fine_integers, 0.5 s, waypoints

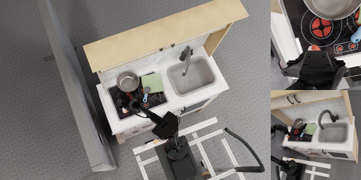R 276 155 122, -1 -2 -100, -21 -98 2, 32. Camera -22 212 1341, 28 -11 -95, -35 -94 0
27575,15452,12184,31075,-3245,-158,3156

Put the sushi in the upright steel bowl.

38338,10337,14723,31404,-124,191,2082
